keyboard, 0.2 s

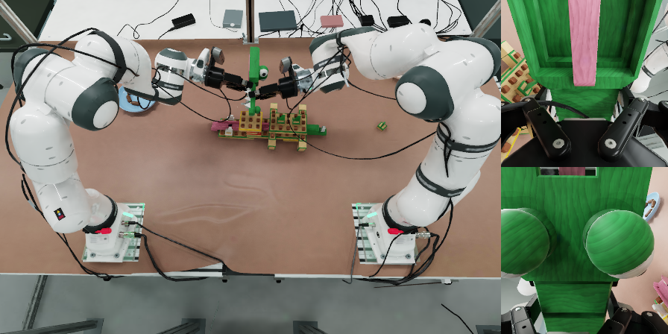R -20 830 669, -98 12 -19, 1 87 50, 78. L -10 814 697, 96 14 -23, 1 -87 -50, 82. Camera 1087, -2 91 42, 100 2 0

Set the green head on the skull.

R> x40 L> z6
